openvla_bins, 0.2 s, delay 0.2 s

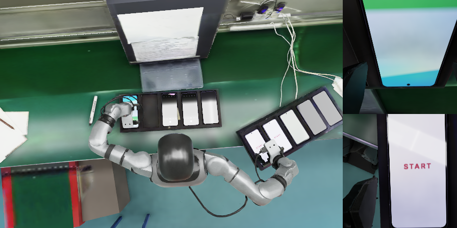R 425 166 1155, -23 -28 93, 87 -48 7, 79. L -204 -33 1232, -1 -8 100, -100 4 -1, 79. Camera 1257, 0 -15 -99

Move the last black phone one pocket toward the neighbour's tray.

128 128 128 128 128 128 255 128 128 128 128 128 128 255
